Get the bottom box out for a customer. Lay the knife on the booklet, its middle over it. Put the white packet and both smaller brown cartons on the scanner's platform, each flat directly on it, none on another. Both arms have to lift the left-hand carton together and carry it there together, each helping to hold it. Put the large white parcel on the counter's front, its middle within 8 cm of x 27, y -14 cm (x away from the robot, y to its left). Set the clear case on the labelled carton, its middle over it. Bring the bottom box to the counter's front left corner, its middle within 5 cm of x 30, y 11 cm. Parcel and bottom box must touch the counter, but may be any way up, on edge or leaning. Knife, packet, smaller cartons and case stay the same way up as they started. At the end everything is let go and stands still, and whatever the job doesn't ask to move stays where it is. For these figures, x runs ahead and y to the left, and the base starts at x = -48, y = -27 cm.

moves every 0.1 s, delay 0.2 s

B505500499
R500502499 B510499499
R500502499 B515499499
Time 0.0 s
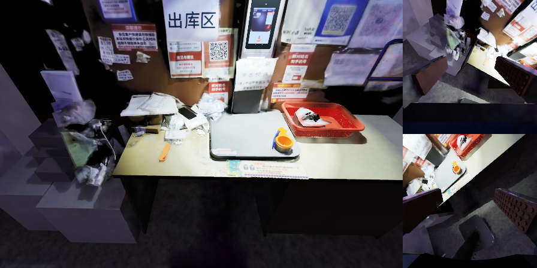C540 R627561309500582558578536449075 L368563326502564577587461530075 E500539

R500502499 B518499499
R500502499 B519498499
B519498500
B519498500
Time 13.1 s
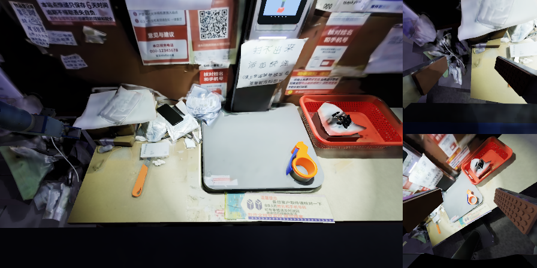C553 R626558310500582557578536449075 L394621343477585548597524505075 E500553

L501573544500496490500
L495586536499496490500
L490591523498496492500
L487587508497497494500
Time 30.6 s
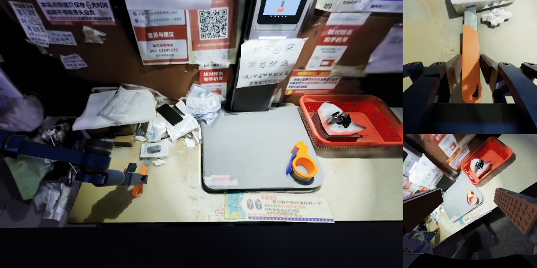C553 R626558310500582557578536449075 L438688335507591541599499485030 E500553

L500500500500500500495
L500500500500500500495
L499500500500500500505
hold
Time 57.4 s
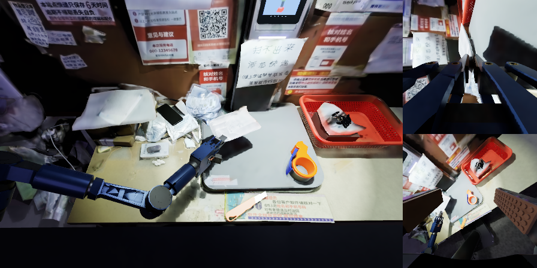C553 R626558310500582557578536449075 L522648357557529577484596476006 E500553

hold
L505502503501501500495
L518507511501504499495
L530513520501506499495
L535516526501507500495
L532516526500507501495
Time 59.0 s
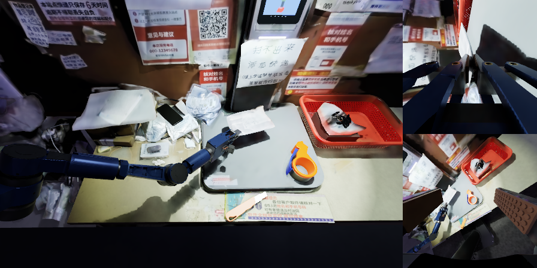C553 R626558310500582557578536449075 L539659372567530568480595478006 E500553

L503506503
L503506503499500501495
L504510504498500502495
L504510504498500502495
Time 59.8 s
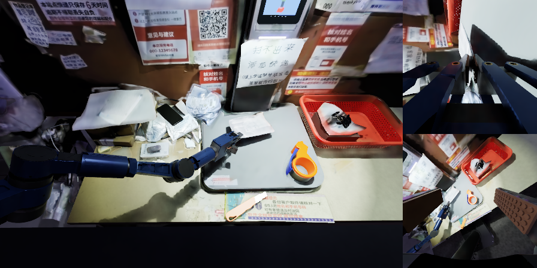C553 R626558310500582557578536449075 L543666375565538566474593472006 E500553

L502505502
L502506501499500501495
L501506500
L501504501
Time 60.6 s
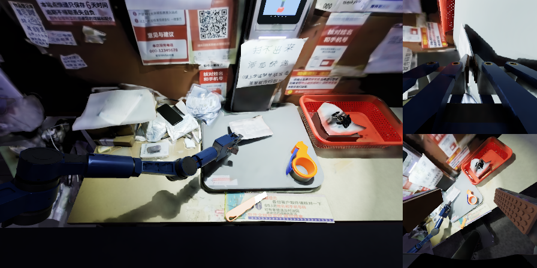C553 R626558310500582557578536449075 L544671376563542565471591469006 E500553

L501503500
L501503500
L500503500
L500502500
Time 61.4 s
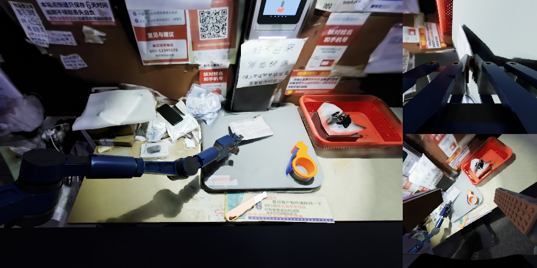C553 R626558310500582557578536449075 L544673376563543564470590469006 E500553

L500503500
L500503500
L500503500499500501495
L500503500
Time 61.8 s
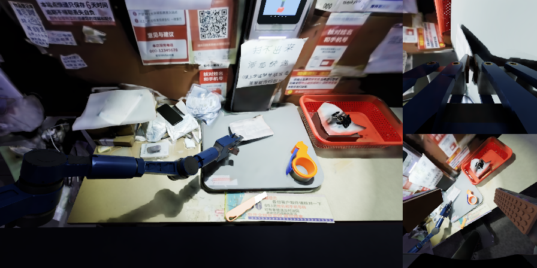C553 R626558310500582557578536449075 L545674377563544564469590468006 E500553

L500502500
hold
hold
hold
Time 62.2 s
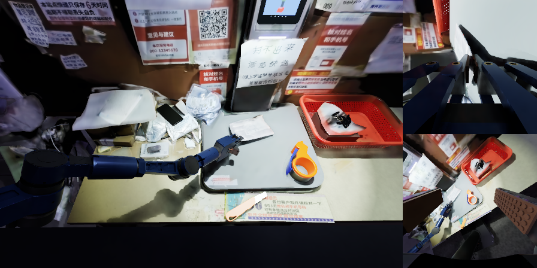C553 R626558310500582557578536449075 L545675377563545564469589468006 E500553

hold
L499501500500500500520
L500500500500500500520
L500500500500500500516
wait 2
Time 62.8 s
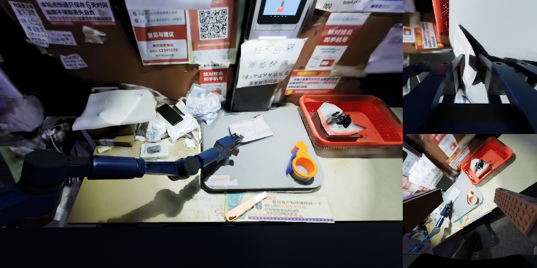C553 R626558310500582557578536449075 L544675376563545563469589467022 E500553

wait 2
L496500496499500501500
L492500491
L490500490498500501500
L489500491
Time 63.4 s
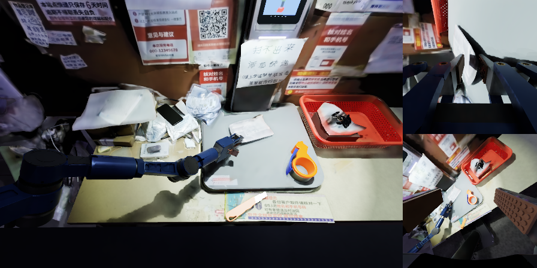C553 R626558310500582557578536449075 L544675375562546563468589467024 E500553

L489500492499500501500
L490501491
L494500495499499500500
L496500496499500501500
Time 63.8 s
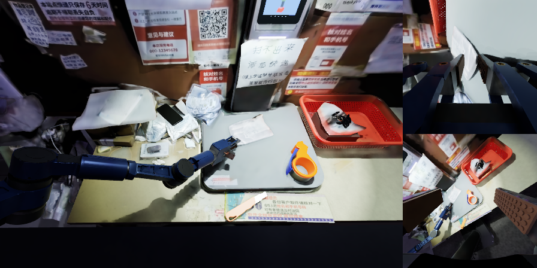C553 R626558310500582557578536449075 L539675371562549562466587465024 E500553

L496498495
L496495497499500500500
L497494499
L498491499
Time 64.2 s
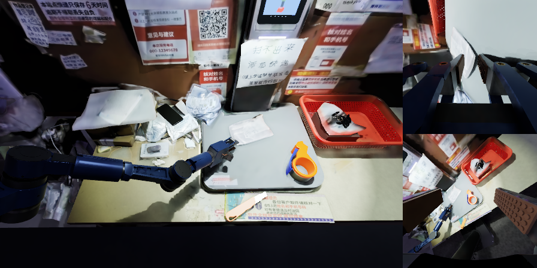C553 R626558310500582557578536449075 L537675369561550561465587464024 E500553

L498487499499499501500
L499488500
L500488499
L499486499
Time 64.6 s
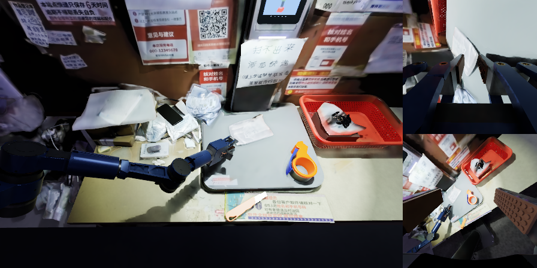C553 R626558310500582557578536449075 L536671368560551561465586462024 E500553

L499488500
L499494501
hold
hold
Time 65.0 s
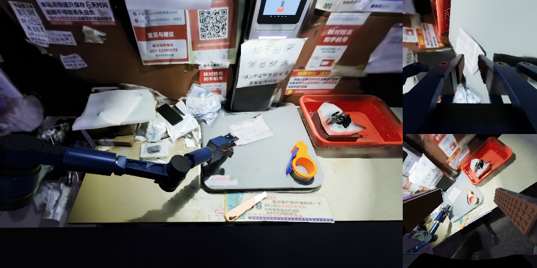C553 R626558310500582557578536449075 L536666367560551561465586462024 E500553

hold
L500502498499502501500
L499507494499507503500
L497513489498512504500
L495515485497516505500
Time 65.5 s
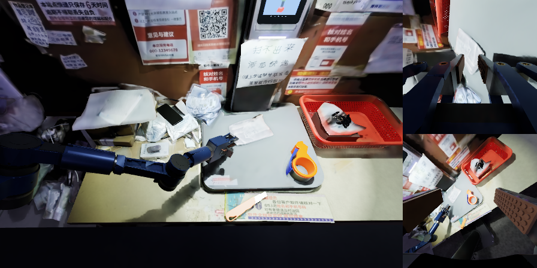C553 R626558310500582557578536449075 L536667367561553559462585463024 E500553

L493512481498519504500
L491507477499521502500
L489500476499522499500
L488491476500522496500
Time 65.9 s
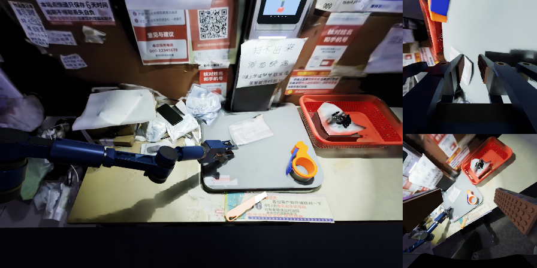C553 R626558310500582557578536449075 L534672358572558539448581474024 E500553

L486484478502521494500
L487480481503518493500
L488478486503513492500
L490481490503510493500
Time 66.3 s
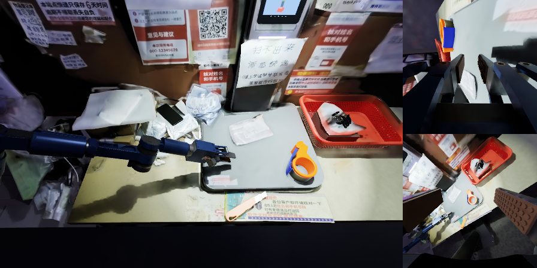C553 R626558310500582557578536449075 L530667347584552513448585493024 E500553

L494488495501505496500
L498496499
hold
hold
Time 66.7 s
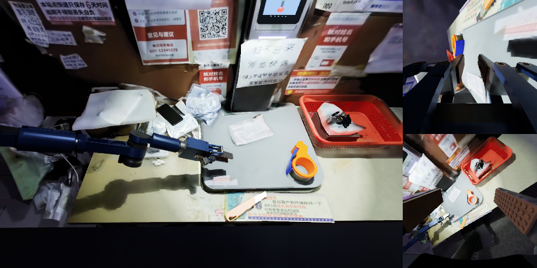C553 R626558310500582557578536449075 L527660343589545503455589503024 E500553

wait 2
L497502499499500500500
L490506497496500498500
L480511494492499496500
L470515492488497494500
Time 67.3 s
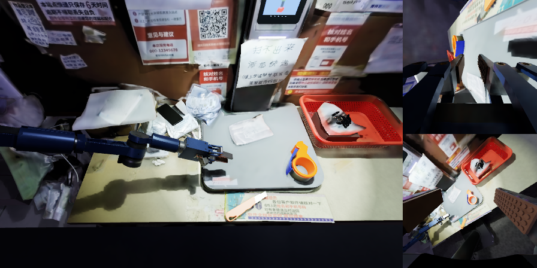C553 R626558310500582557578536449075 L526660342590544502456590501024 E500553

L461517492487496492500
L452516494486493490500
L443513499486490488500
L433511504488487486500
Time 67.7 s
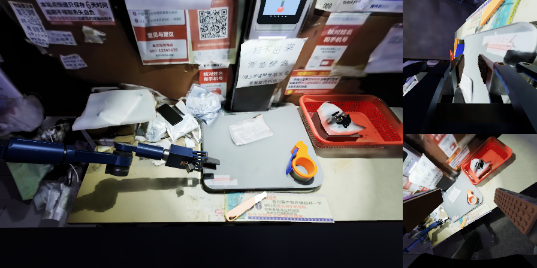C553 R626558310500582557578536449075 L513665338594533499467593484024 E500553

L422509510490484486500
L413507514493481487500
L403505515497478488500
L395503515500476490500
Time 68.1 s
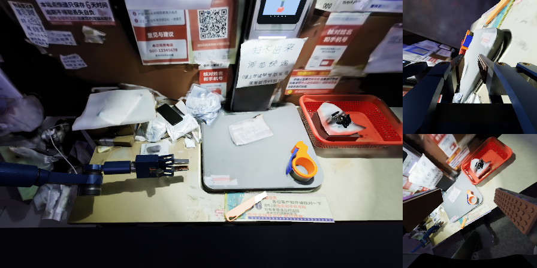C553 R626558310500582557578536449075 L482668341598512516495593464024 E500553

L391501511503476493500
L392498506505477496500
L399495501506478498500
L410493496506481500500
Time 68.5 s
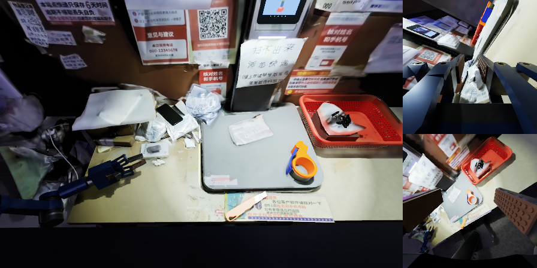C553 R626558310500582557578536449075 L437667347587497550521593470024 E500553

L425492494506485502500
L445493494505489503500
L469496495502493502500
L490499498
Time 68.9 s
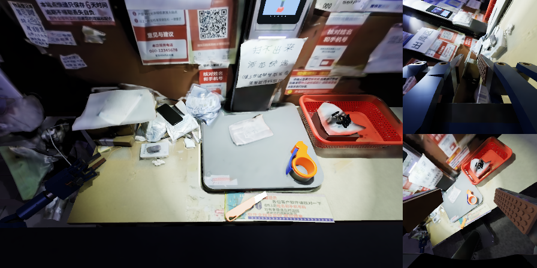C553 R626558310500582557578536449075 L401664346570491570526596486024 E500553

hold
hold
hold
hold
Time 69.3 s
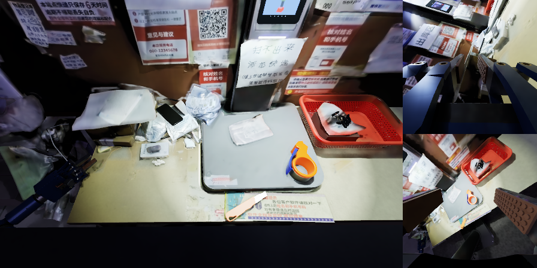C553 R626558310500582557578536449075 L395663345567491573525596488024 E500553

L479501515502498505500
L432499550505493515500
L397487573507489521500
L415479558507490517500
L464487524503496507500
L495497504
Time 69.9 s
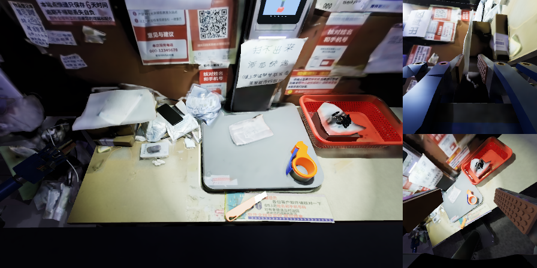C553 R626558310500582557578536449075 L365660366559499580505600497024 E500553

hold
hold
hold
L500500500500500500534
L500500500500500500534
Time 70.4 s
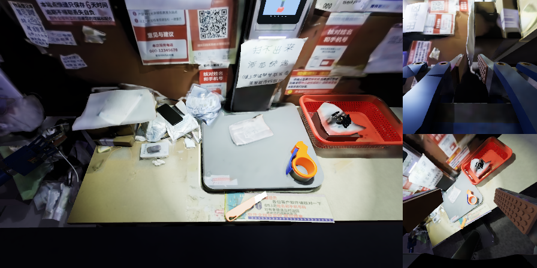C553 R626558310500582557578536449075 L359658369558500582501600499024 E500553

L500500500500500500523
L500500500500500500506
hold
hold
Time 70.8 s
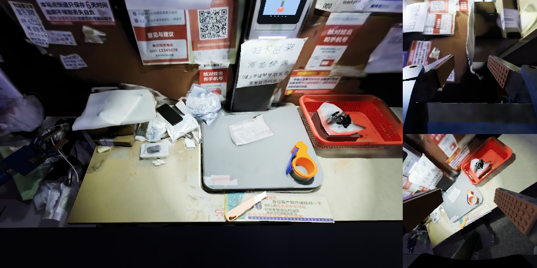C553 R626558310500582557578536449075 L359658369558500582501600499057 E500553

hold
L504500504
L508500509
L506499507
L506499506
L508500508
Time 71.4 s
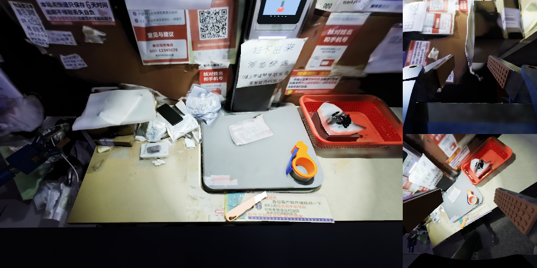C553 R626558310500582557578536449075 L361658371558501582501600498057 E500553

L506500506
L504499505
L504500505
L505500505
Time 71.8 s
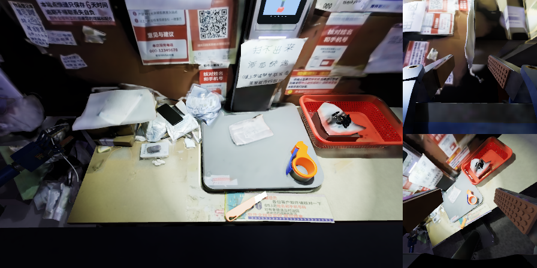C553 R626558310500582557578536449075 L363658374558501582501600498057 E500553

L505500505
L505500506
L505500507
L504499507
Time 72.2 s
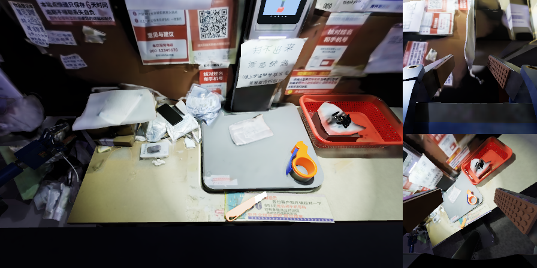C553 R626558310500582557578536449075 L365658376558501581501600498057 E500553

L503499505
L504500504
L504500504
L503500505
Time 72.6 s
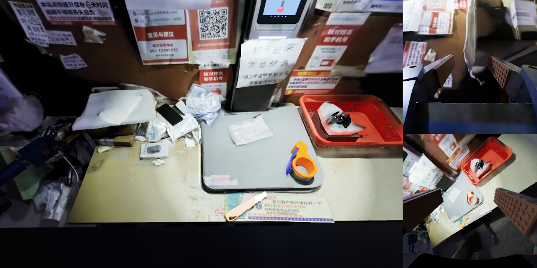C553 R626558310500582557578536449075 L367658379558501581501600498057 E500553

L503500504
L503500503
L502500503
L501500502
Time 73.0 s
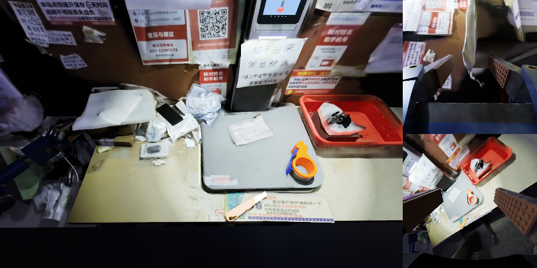C553 R626558310500582557578536449075 L369658380558501581501600498057 E500553

L501500502
L502500503
L502500503
L501500502
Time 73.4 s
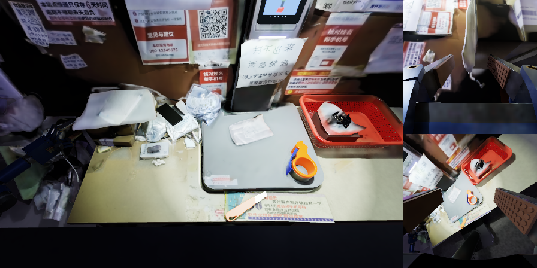C553 R626558310500582557578536449075 L370658381558501581501600498057 E500553

L501500501
L502500502
L501500502
L501500502
